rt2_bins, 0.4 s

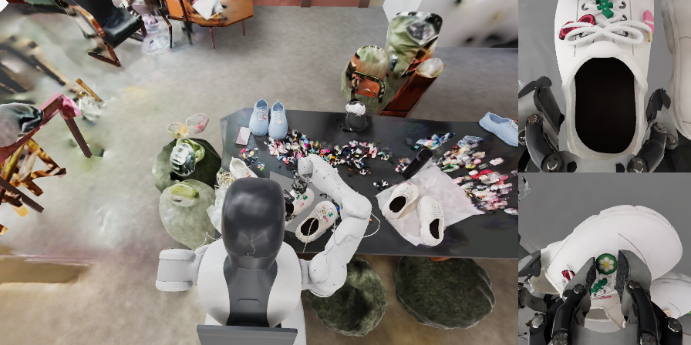R 490 -219 90, -6 14 -99, 32 -93 -15, 23. L 394 -165 61, 53 -52 -67, -70 -72 0, 100. Camera -152 -37 1364, 51 2 -86, 3 -100 0

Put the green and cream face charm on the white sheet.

0 139 128 152 128 128 128 255 128 127 128 128 128 128 130
